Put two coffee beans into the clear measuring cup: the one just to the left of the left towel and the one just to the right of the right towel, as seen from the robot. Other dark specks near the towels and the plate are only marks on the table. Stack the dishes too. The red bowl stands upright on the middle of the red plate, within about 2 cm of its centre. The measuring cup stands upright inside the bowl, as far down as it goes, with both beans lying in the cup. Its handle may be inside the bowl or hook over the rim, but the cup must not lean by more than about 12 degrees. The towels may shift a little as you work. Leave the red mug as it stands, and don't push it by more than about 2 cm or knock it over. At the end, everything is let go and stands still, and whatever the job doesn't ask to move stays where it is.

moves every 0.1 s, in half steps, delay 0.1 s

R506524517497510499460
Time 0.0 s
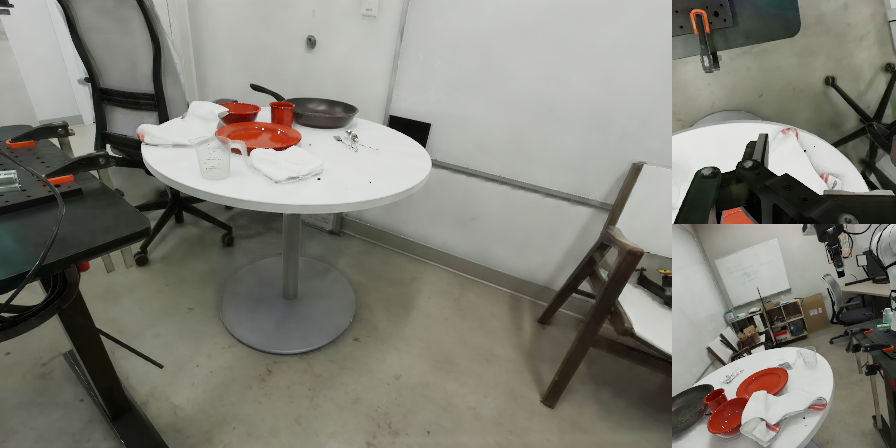C532 R355493446479597515438475574088e321414327

R511548536496520498460
R510548534494520499460
R512560540492524498460
R514566548492528498461
R520574556492534498469
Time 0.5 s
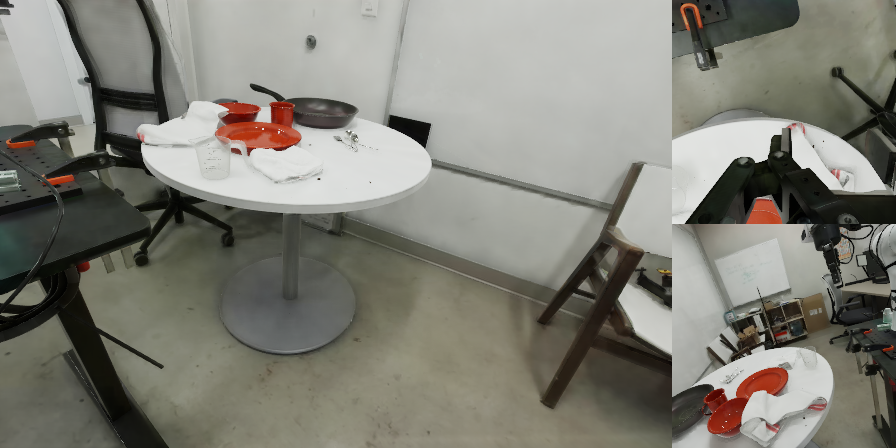C532 R357500451482597515445478580053e322410333

R514558543494526499479
R515562545493528500488
R515564550493530500500
R518570560492534498500
R513552549493526500500
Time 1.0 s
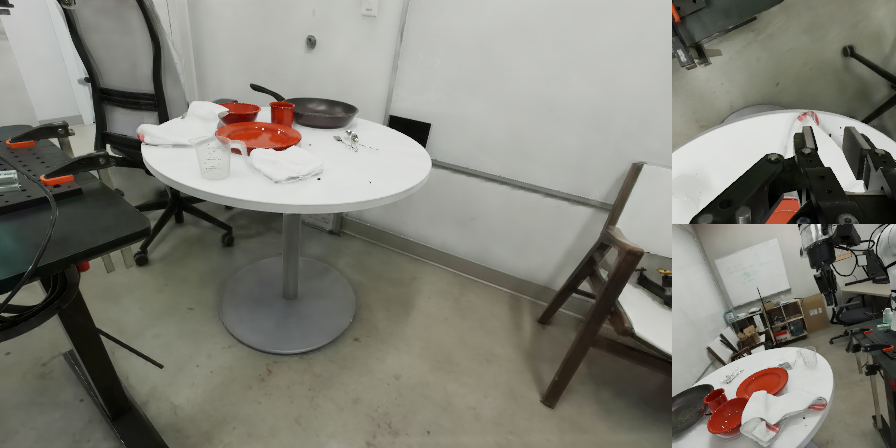C532 R360512458487598514459482589027e326404346

R511556555494526502500
R515558560494530502500
R516568566493534500500
R512554552493526500500
R514558555493526500500
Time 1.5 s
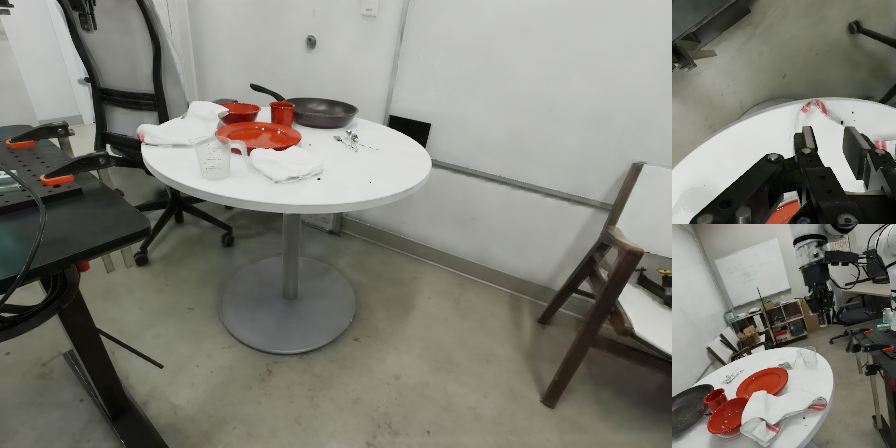C532 R362525467491599512476486596027e333399364

R518562557493528500500
R521570565492532498500
R515556552493524500500
R513560556494526502500
R515564560493528500500
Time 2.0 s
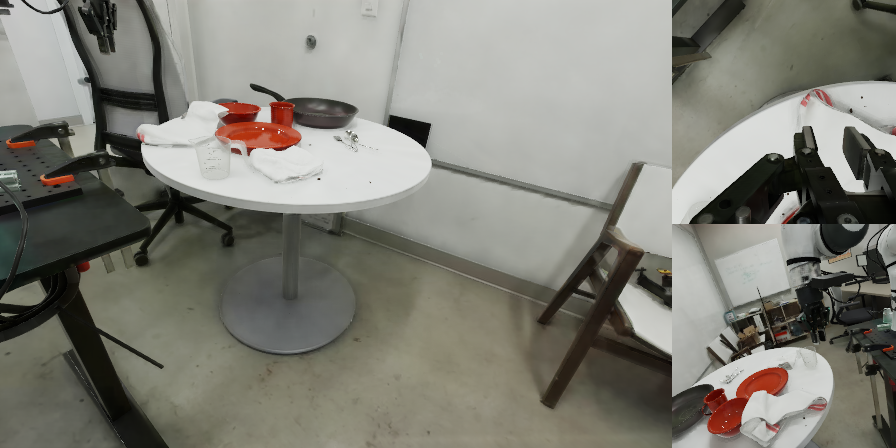C532 R365535475494599509491491599027e343399380

R517572567492532498500
R511558555496524500500
R509562558495526503500
R513566561495530503500
R519572566494534499500
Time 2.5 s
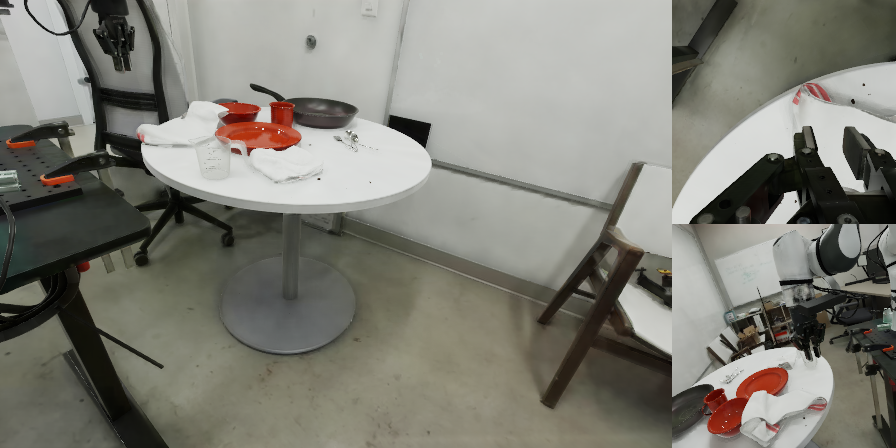C532 R368546483498600505507495600027e357403395

R514558555496526500500
R511566555496526500500
R513572556494528499500
R516580561492532495500
R511562550493524497500
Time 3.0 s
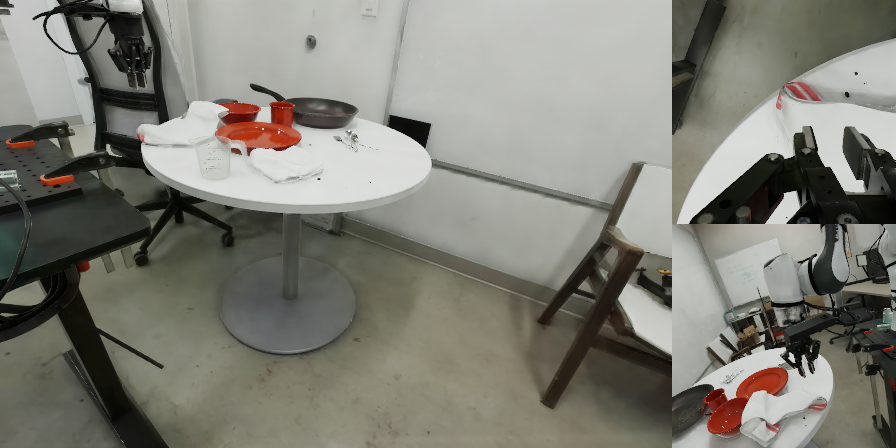C532 R370556490499600503523498597027e366409406

R512568547496518498500
R513568542496512498500
R516568540498510497500
R515564538498508497500
R511550531499506498500
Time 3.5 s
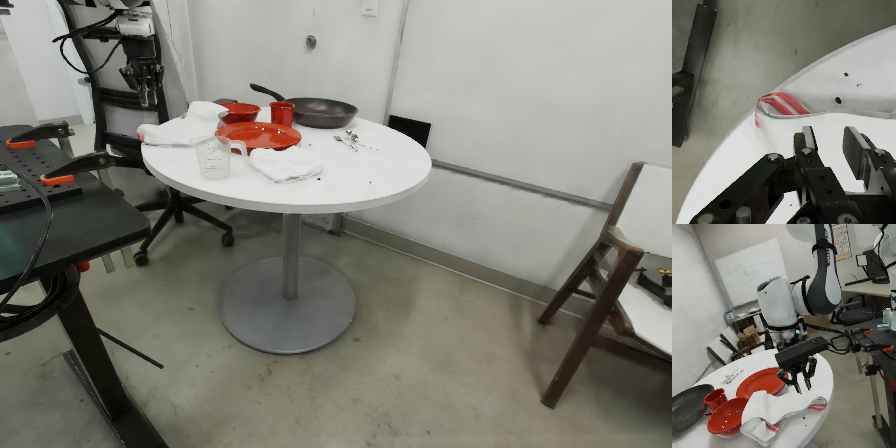C532 R372568497499600500532500595027e371418418

R510540527
R509532525
R509528521
R509526518
R508524516
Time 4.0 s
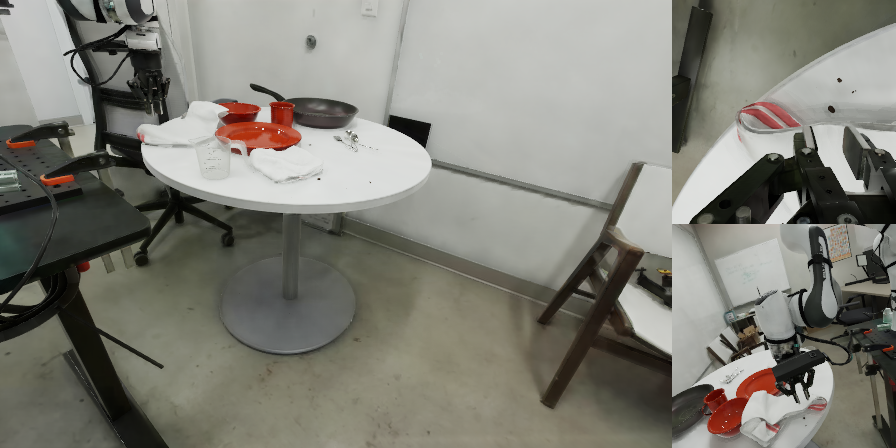C532 R372575500498600499534501594027e373424423

R507522515
R507522515
R506520513
R508514512
R507510510
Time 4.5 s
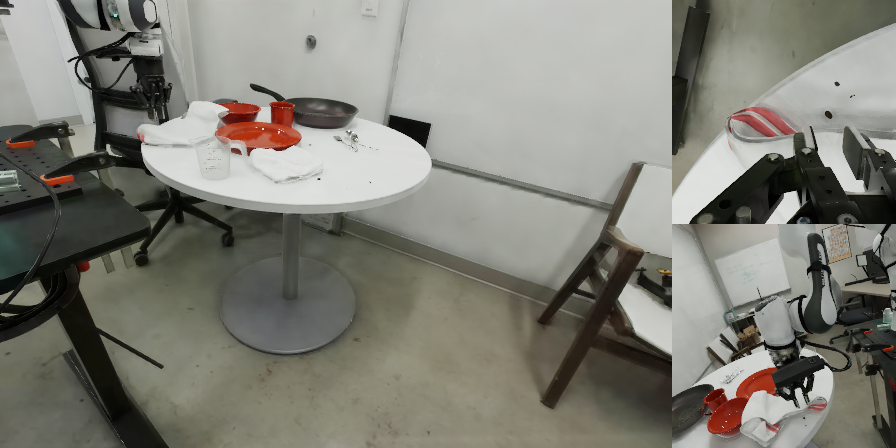C532 R373579501498600499534501594027e373427426

R505504508
R506502506
R506502506
R506502506
R505502504
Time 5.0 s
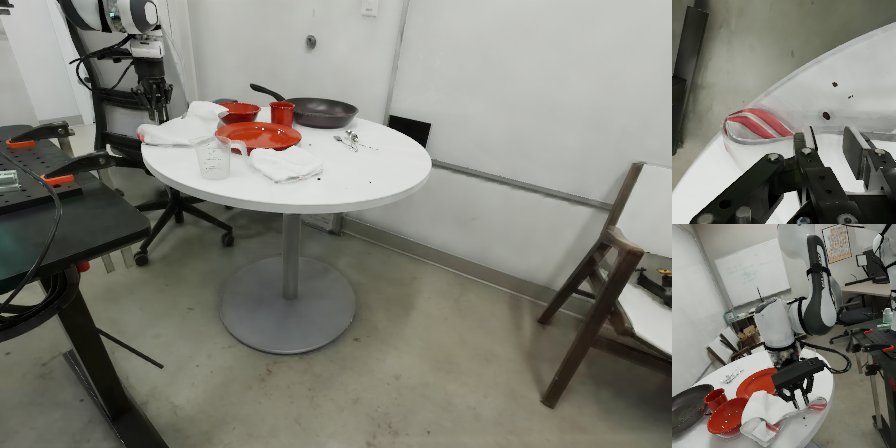C532 R373580502499600499534501594027e373428426

R502502503
hold
hold
hold
hold
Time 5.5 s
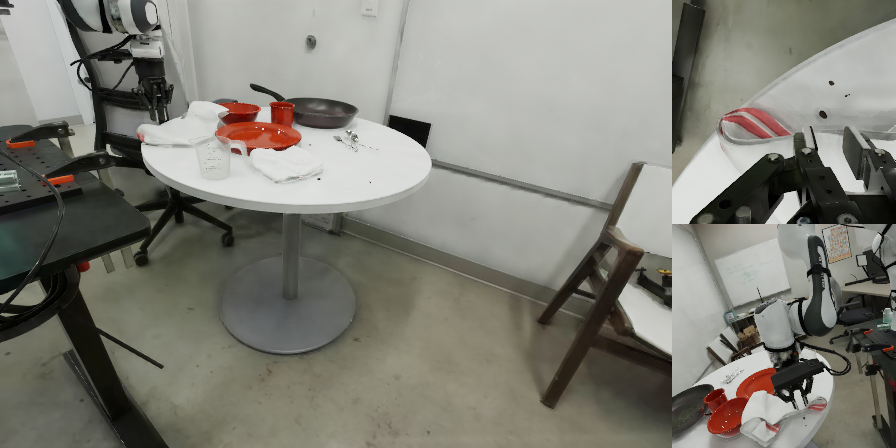C532 R374580503500600500535500594027e373428427

hold
hold
hold
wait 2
R497502502
R493506504
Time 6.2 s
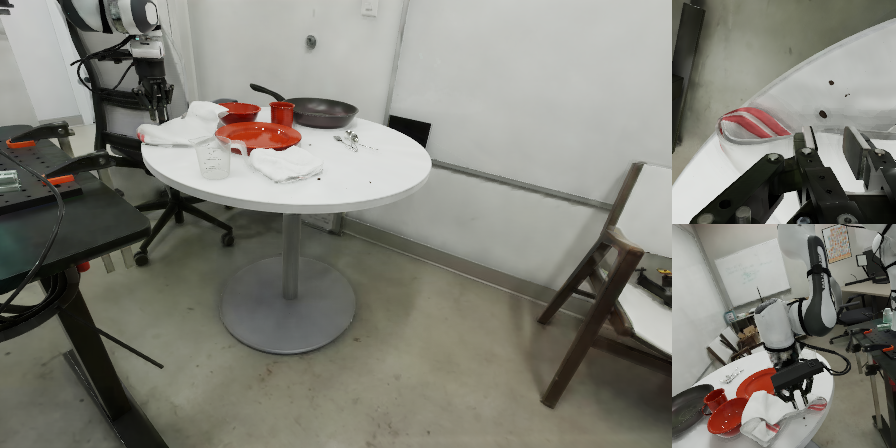C532 R374580503500600500535500594027e372428427

R488510508
R488512508
R487514509
R489514509
R489514509
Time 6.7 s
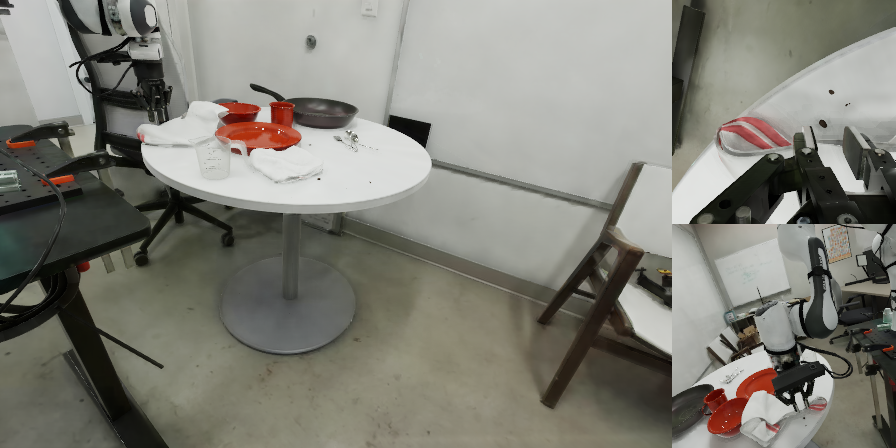C532 R372581503500600500534501594027e372429428

R491512508
R491514508
R493514507
R493514507
R496516505
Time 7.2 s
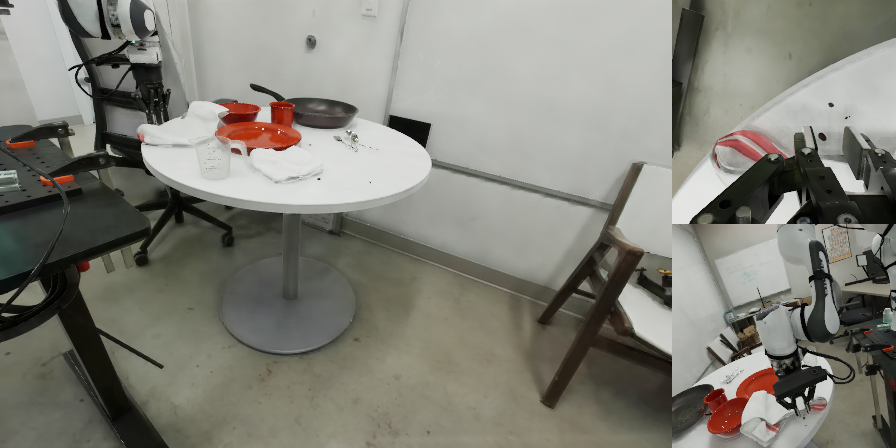C532 R370584505500600500534501594027e371431430

R499518506
R500516504
R502518503
R501518502
R501516502
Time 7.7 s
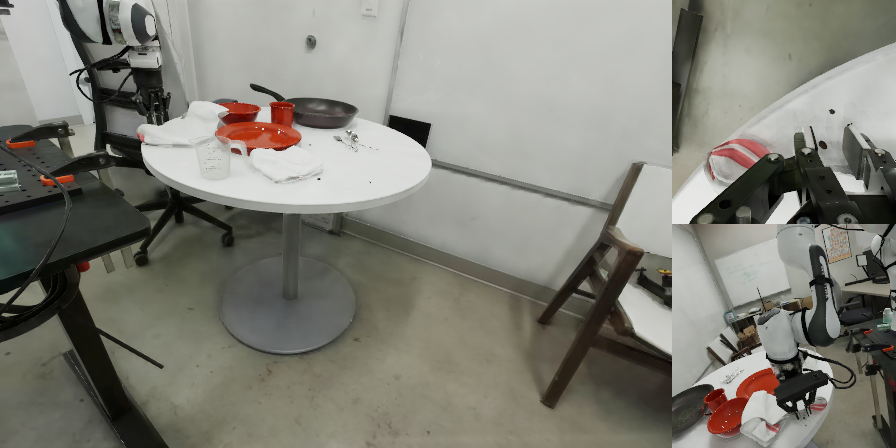C532 R370587505500600499534501594027e371433432

R499514503
R499514503
R499514503
R502516503
R504516502
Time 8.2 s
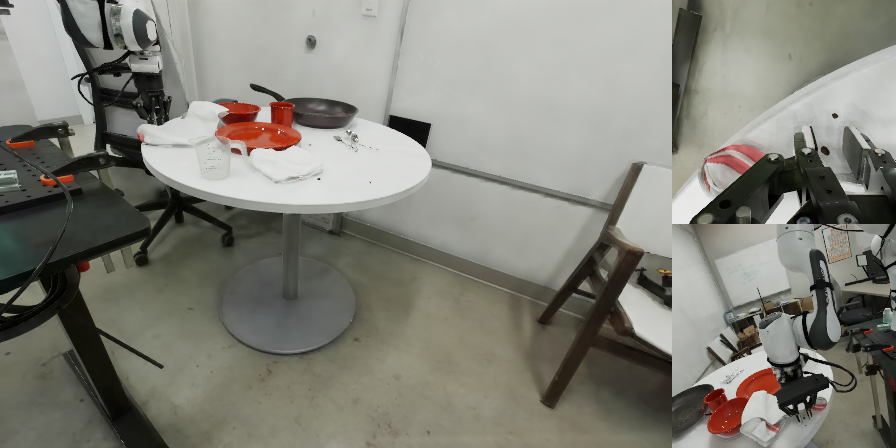C532 R370589505500600499534501594027e371435433

R505516504
R507516503
R507516503
R507518503
R500500500
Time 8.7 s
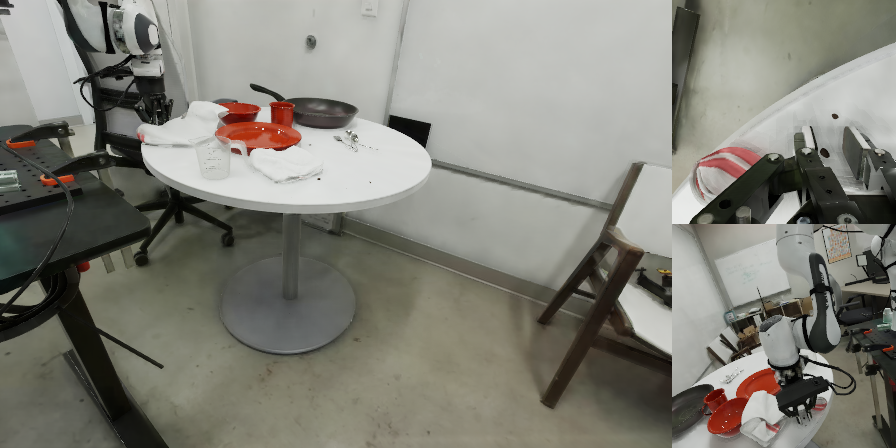C532 R370591505500600500535500594027e372437434

R500500500
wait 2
R503504498
R508506495
R511508495
R516508492
R520508490
R517508489
R512508490
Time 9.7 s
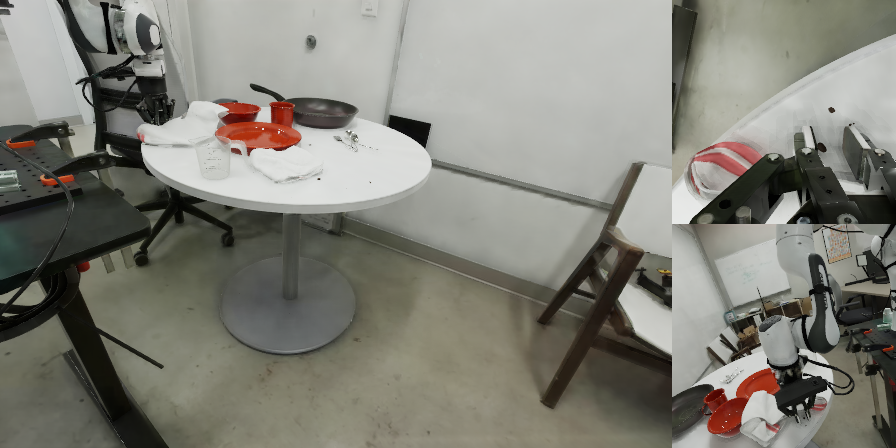C532 R372591505500600500535500594027e372437434

R510508489
R508506490498498501474
R508506490498498501474
R507506488498498501477
R504506488498498501486
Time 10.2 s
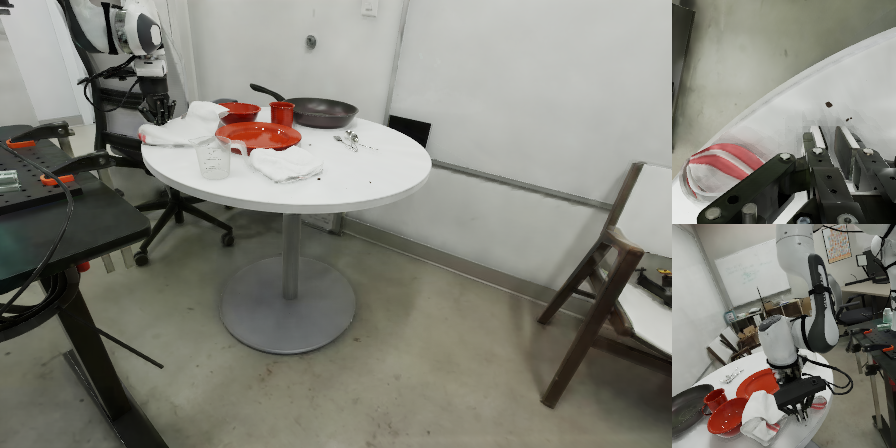C532 R373591506501600501535499594010e372437434

R500506488498498501495
R500506488498498501495
R500506488498498501495
R500506488
R500506488
R500506488
R498490494
R496472500
R491432501498502501495
R488392500
R505362478497504502495
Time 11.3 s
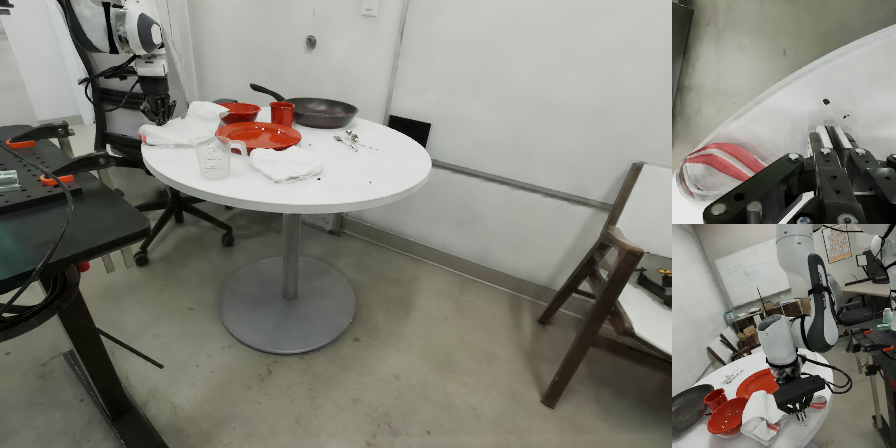C532 R373590506501600501535499594006e372435433

R521348451496506500495
R541374423496506500495
R552408407
R553436399
R531458423
